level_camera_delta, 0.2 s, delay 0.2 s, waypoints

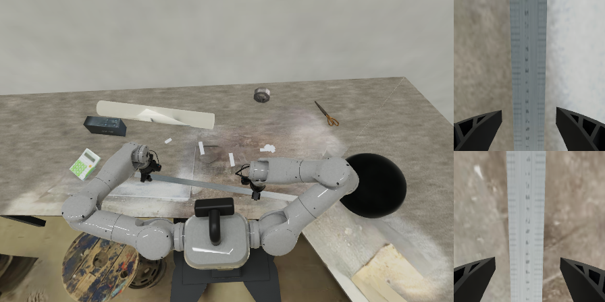R 129 1223 399, 0 100 0, 17 0 99, 56. L -418 1222 489, 0 100 0, -16 0 -99, 56. Camera 1257, -2 89 46, 100 2 0

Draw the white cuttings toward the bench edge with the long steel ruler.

R500500501501500499499 L501501500501500500499
